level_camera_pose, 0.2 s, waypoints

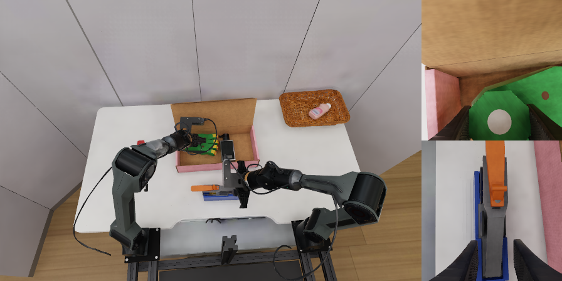R 54 915 309, -46 88 16, -2 -19 98, 30. L -122 982 546, 1 88 48, 100 1 -3, 46. Camera 1051, -2 88 48, 100 2 0
R514729327454588516498481598030 L469746387501588548600501497046

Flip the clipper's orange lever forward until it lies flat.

R520731328449581530493462592047 L469748387501588548600501496001
